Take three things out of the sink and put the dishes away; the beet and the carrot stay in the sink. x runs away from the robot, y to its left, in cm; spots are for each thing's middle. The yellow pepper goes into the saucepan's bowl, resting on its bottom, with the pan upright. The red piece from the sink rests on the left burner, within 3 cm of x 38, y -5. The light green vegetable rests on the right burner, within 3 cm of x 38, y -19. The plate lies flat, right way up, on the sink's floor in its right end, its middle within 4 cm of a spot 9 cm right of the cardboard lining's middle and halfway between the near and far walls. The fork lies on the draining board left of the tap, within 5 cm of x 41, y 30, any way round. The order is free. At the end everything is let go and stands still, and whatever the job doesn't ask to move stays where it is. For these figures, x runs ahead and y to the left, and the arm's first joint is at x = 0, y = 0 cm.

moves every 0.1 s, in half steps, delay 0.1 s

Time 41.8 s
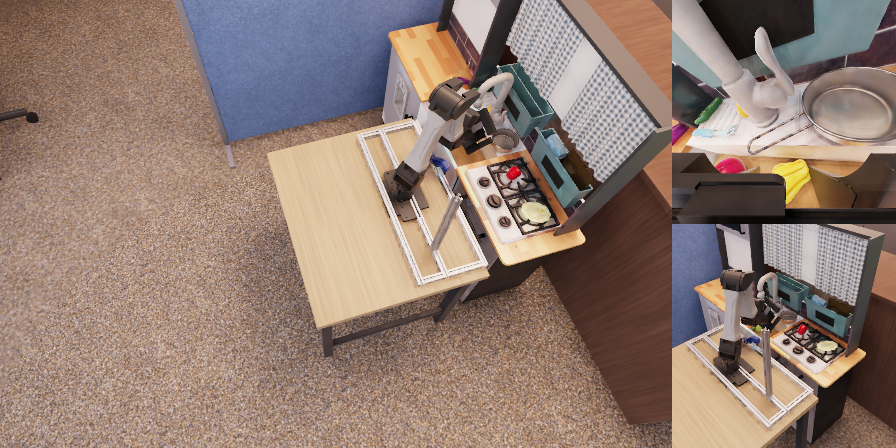C563 R625846516571551549537531413074

R496526497498498505500
R496522495
R494520496
R494520496
R495520494
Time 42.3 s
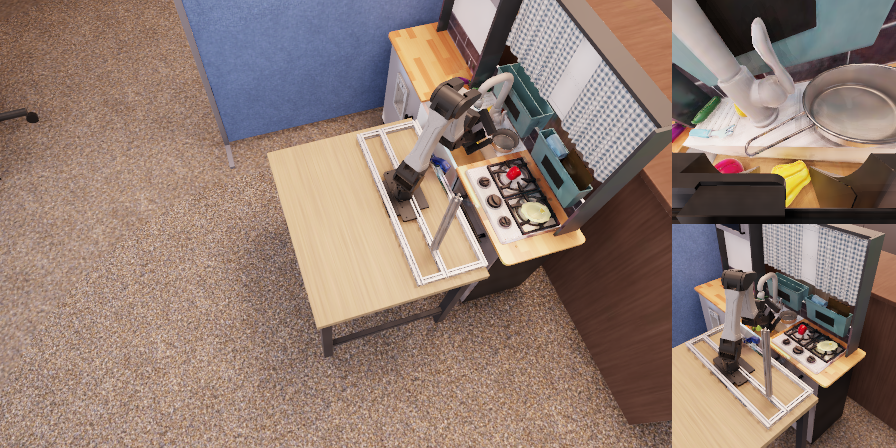C563 R625847516571551548537531413074

R494516496
R495510498
R496506497
R498504496
R498502496
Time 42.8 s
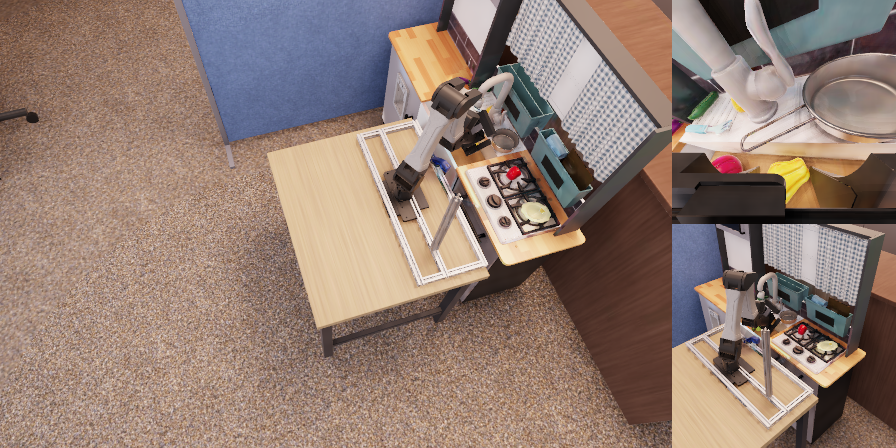C563 R624849516570552549538531413074

R498502496
R498502496
R498502496
R498502496
R498502496
R498502496
hold
R497502499
R497502499500500500493
R497502499500500500493
R497502499500500500487
R496504497498500501487
